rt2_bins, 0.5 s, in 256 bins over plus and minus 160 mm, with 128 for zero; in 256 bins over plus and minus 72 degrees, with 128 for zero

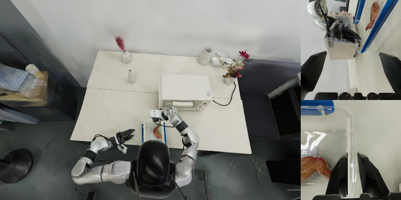R 309 5 49, -9 59 -80, 99 15 -1, 12. L 196 125 104, 51 -84 -18, -16 11 -98, 79. Camera 25 21 980, 42 2 -91, 9 -100 2

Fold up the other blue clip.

0 126 51 138 127 128 79 255 123 173 121 120 150 149 6
